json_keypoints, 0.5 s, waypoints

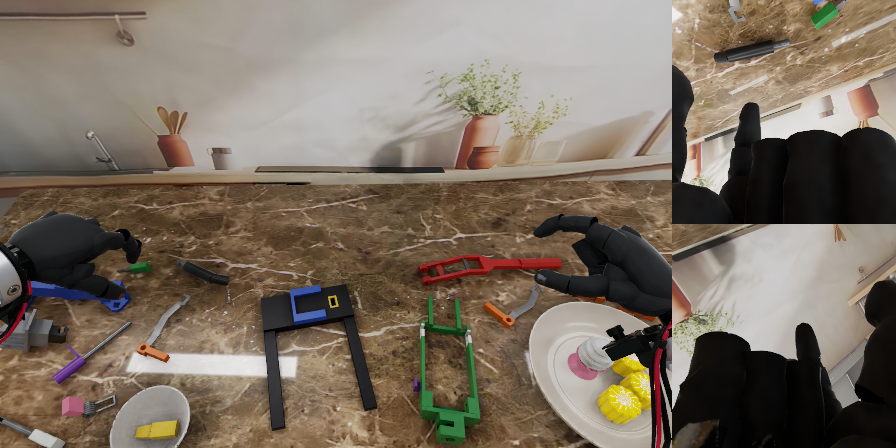R 469 -278 236, 27 95 -12, -95 24 -21, 47, tips -8 -118 205, 7 -175 197, -25 -133 94, -8 -135 88, 8 -125 80. L 495 306 160, 6 -49 -87, 100 2 5, 41, tips -18 122 203, -4 171 195, -23 131 94, -13 128 84, 4 124 76. Camera 160 -10 625, 69 0 -73, 0 -100 0
{"right": {"points": [436.7, -392.2, 250.2, 500.9, -285.8, 242.9, 438.0, -269.5, 228.9], "thumb": [-8.2, -117.7, 204.8], "index": [7.2, -175.4, 197.2], "middle": [-25.5, -133.3, 93.9], "ring": [-7.9, -135.4, 87.9], "little": [8.3, -124.7, 79.9]}, "left": {"points": [488.7, 364.2, 264.4, 525.7, 306.6, 161.3, 465.0, 305.4, 158.1], "thumb": [-17.7, 122.2, 202.6], "index": [-4.2, 171.3, 195.0], "middle": [-22.8, 130.7, 94.1], "ring": [-13.1, 128.4, 84.4], "little": [4.4, 123.7, 75.9]}}

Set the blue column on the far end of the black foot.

{"right": {"points": [436.9, -392.3, 250.3, 500.8, -285.8, 243.0, 438.2, -269.7, 229.1]}, "left": {"points": [552.3, 431.1, 252.5, 582.8, 441.1, 133.2, 523.7, 442.3, 132.8]}}
